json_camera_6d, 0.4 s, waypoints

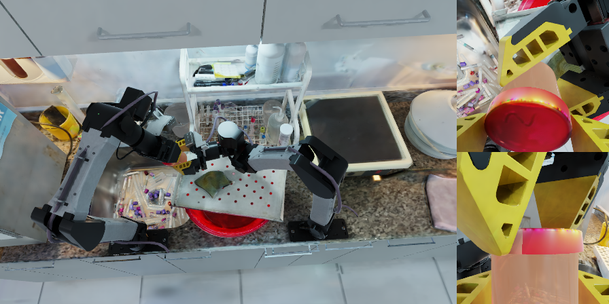R -160 20 827, -97 21 -10, -23 -89 39, 50. L -177 9 794, 43 36 83, 84 16 -51, 58. Camera 967, -2 -48 -88
{"right": {"position": [-0.160, 0.020, 0.827], "rotation": [0.001, -0.406, -0.914, -0.235, -0.888, 0.394], "gripper": 0.050}, "left": {"position": [-0.177, 0.009, 0.794], "rotation": [0.319, -0.918, 0.234, 0.845, 0.163, -0.510], "gripper": 0.058}}

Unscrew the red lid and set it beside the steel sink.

{"right": {"position": [-0.160, 0.020, 0.827], "rotation": [-0.005, -0.400, -0.916, -0.226, -0.892, 0.391], "gripper": 0.030}, "left": {"position": [-0.177, 0.008, 0.794], "rotation": [-0.354, -0.748, 0.561, 0.784, -0.564, -0.258], "gripper": 0.040}}
